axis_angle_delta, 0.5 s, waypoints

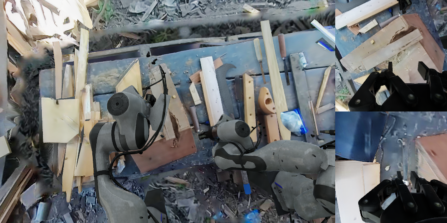R 362 -6 41, 0 37 -93, 1 93 37, 27. L 518 206 345, -10 -22 -97, -88 48 -2, 60. Camera 450 156 1424, 6 -1 -100, -26 -97 0

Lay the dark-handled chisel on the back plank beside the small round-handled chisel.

right position: 0.5 1.1 -2.0; rotation: 0.77 -0.18 0.61 1.2; gripper: 2.8
left position: 0.0 0.0 0.0; rotation: 0.24 0.16 0.96 0.3; gripper: 6.0
